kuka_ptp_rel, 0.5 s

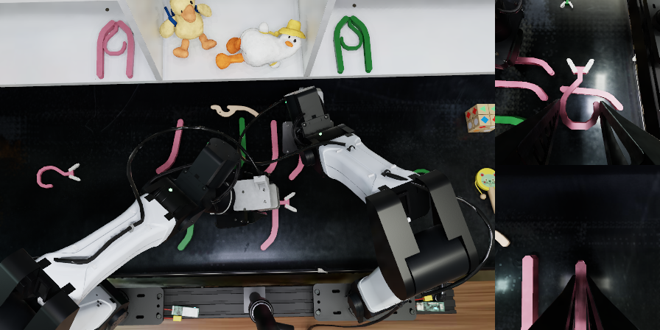R joints 21 102 50 -13 8 18, 357 -145 18, 43 0 -90, 1 -100 0, 11. L joints -43 85 42 -13 30 36, 191 -46 86, 1 -69 -72, -100 -3 2, 46. Camera 67 -9 891, 24 -2 -97, -2 -100 1

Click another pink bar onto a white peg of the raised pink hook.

R: PTP_REL {A1 -2.91, A2 -10.33, A3 -4.08, A4 -6.76, A5 1.82, A6 4.71}
R: GRIP(0.0)
L: GRIP(0.0)
